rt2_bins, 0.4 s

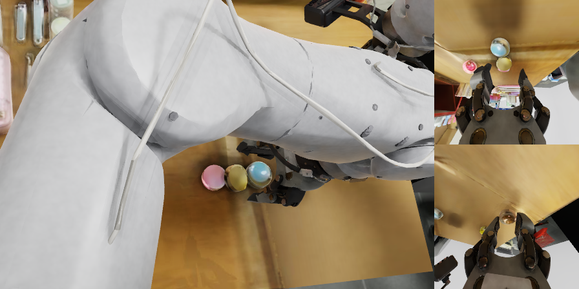R 464 -230 45, 0 2 -100, 64 -77 -2, 34. L 308 -52 55, 5 30 -95, -100 -1 -5, 54. Camera 137 204 704, 30 -29 -91, -8 -96 28

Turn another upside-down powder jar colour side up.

0 128 128 128 127 128 127 255 128 128 128 130 127 127 141
